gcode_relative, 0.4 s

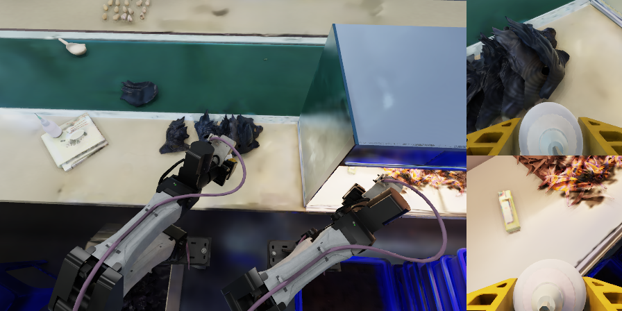R 148 -350 113, 58 -49 -65, -65 -76 -2, 44. L 258 51 103, 69 -42 -59, -52 -85 1, 40. Camera -82 13 810, 44 2 -90, 4 -100 0

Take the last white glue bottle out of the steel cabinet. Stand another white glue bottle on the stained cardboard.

T1 G91 G1 X-22.5 Y32.7 Z17.6 A0.1 B-0.3 C-2.3 S41.1
T2 G91 G1 X7.1 Y52.2 Z11.9 A-0.3 B-1.1 C8.0 S37.8
